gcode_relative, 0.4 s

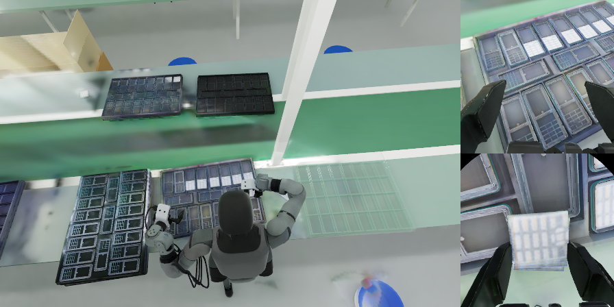R 271 -109 25, 6 9 -99, 99 -13 4, 52. L 155 285 160, 77 -28 -57, -33 -94 2, 82. Camera -150 19 1161, 50 0 -87, -5 -100 -3

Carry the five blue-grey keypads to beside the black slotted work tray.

T1 G91 G1 X-0.3 Y0.8 Z9.7 A0.0 B0.0 C0.0 S40.2
